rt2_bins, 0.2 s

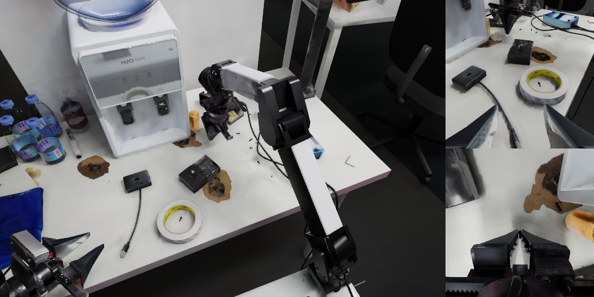R 490 -206 31, 6 20 -98, 99 11 8, 3. L 207 149 146, 51 -80 -32, -84 -54 1, 39. Camera -121 3 706, 61 -25 -75, -38 -92 0

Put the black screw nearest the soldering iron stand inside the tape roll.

0 103 127 149 127 128 133 255 128 128 128 128 128 128 139
